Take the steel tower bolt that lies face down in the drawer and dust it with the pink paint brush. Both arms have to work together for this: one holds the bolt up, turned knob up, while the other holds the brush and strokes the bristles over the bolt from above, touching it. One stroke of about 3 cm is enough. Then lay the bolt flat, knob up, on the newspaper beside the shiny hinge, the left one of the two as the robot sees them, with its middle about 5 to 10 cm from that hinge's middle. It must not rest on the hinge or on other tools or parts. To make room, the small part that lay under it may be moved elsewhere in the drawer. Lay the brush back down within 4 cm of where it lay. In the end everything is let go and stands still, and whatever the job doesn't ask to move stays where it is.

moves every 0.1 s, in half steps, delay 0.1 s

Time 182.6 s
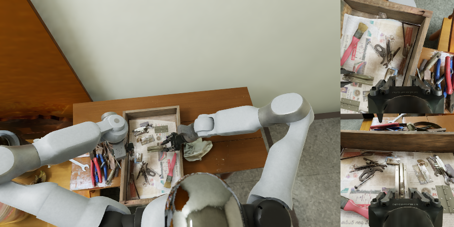C564 R487786336434574491488501599032e604668332 L452762317501600493405498469032e385643274

R491512507 L493498503
R493512505 L492498501
R493512503 L492500501e491514493
R495512505 L494500501
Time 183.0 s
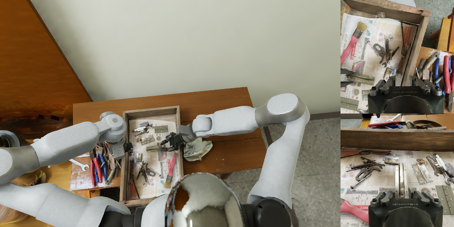C564 R485788337434574491488501599032e602671333 L450762317501600493405498468032e384643273

R495512505 L496500501
R497512504 L493500503
R498512502 L493500503
R500510502 L496500501
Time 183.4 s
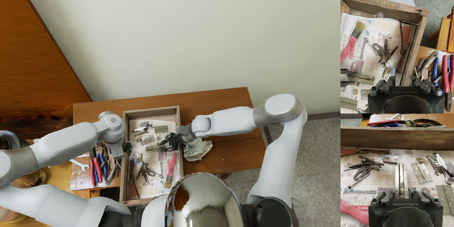C564 R484790338433574491488501599032e601672333 L449762317501600493405498469032e383645272

R500506500
Re491494503
Re491492503
hold
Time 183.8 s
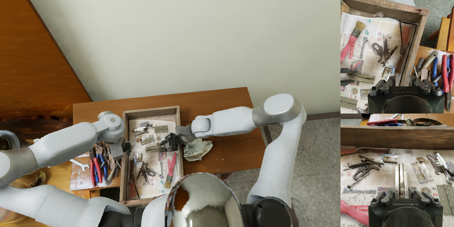C564 R484791338433574491488501599032e600672334 L449762317501600493405499468032e383645272

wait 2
R502504502
R502508502
R500510502
R500512498
